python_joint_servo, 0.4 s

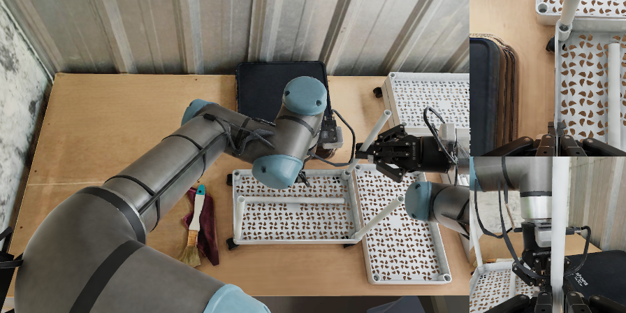R joints -98 -113 -127 -9 161 -249, 496 -251 164, 24 92 -31, 97 -25 -1, 13. L joints -117 -120 -95 -53 85 -115, 507 -127 48, 0 -10 -99, -100 3 0, 4. Camera 120 52 878, 46 -3 -89, -3 -100 2
right.servo_j([-1.710, -1.980, -2.222, -0.165, 2.810, -4.338])
right.gripper.move(0.013)
left.servo_j([-2.037, -2.087, -1.653, -0.925, 1.476, -2.008])
left.gripper.move(0.004)

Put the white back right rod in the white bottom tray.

right.servo_j([-1.711, -1.964, -2.220, -0.179, 2.810, -4.338])
right.gripper.move(0.000)
left.gripper.move(0.000)
